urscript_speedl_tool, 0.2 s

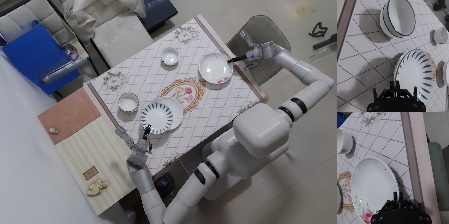R 385 1447 627, -63 77 9, 74 55 38, 5. L -118 1391 193, 8 77 64, 52 -58 63, 5. Camera 1497, 0 98 21, 100 0 0

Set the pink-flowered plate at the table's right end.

speedl(in_tool([0.000, 0.000, 0.000, 0.00, 0.00, 0.00]), a=5) # right
rq_move(255) # right
speedl(in_tool([-0.059, 0.052, 0.112, -0.05, -0.10, 0.14]), a=5) # left
rq_move(255) # left
